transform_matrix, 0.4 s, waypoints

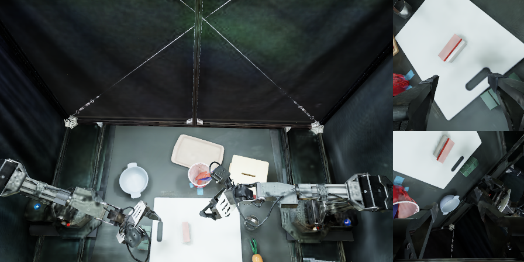R -13 -50 245, -6 69 -72, -65 52 56, 63. L -73 140 152, -15 -68 -72, -75 55 -37, 63. Camera -209 7 1225, 44 -1 -90, 2 -100 2
right matrix: -0.762 -0.645 -0.057 -0.013 -0.496 0.524 0.693 -0.050 -0.417 0.556 -0.719 0.245; gripper: 0.063
left matrix: -0.646 -0.748 -0.153 -0.073 -0.479 0.554 -0.681 0.140 0.594 -0.367 -0.716 0.152; gripper: 0.063

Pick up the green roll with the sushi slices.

right matrix: -0.934 -0.334 -0.124 -0.020 -0.355 0.844 0.402 -0.014 -0.029 0.419 -0.907 0.222
left matrix: -0.903 -0.422 -0.076 -0.104 -0.357 0.838 -0.412 0.155 0.238 -0.345 -0.908 0.107
